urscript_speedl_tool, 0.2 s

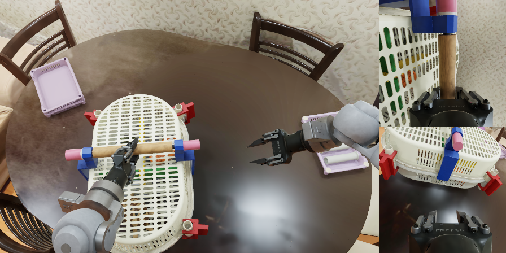R 177 765 382, -65 74 14, -9 -26 96, 42. L -145 713 383, 19 43 88, -5 -89 45, 30. Camera 1026, 0 85 53, 100 0 0

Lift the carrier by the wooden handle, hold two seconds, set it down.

speedl(in_tool([0.000, 0.000, 0.000, 0.00, 0.00, 0.00]), a=5) # right
rq_move(148) # right
speedl(in_tool([0.003, 0.000, 0.002, 0.01, 0.03, 0.01]), a=5) # left
rq_move(255) # left
